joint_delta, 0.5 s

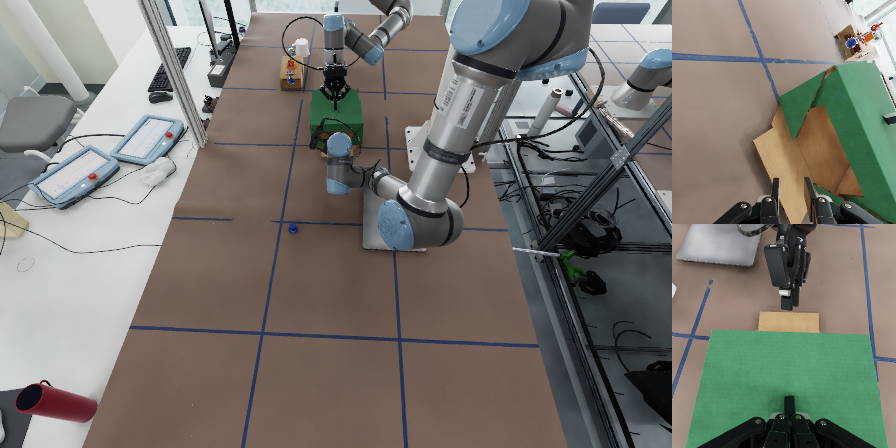R joints 36 -61 101 -71 124 -22, 428 -109 129, -3 34 -94, 100 7 0, 0. L joints -30 -119 -77 -166 -117 -69, 416 69 55, 5 -70 -72, -37 -68 63, 30. Camera 378 1109 1013, 2 -58 -82, -100 -4 -1

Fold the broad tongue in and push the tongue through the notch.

L504506518481504263499
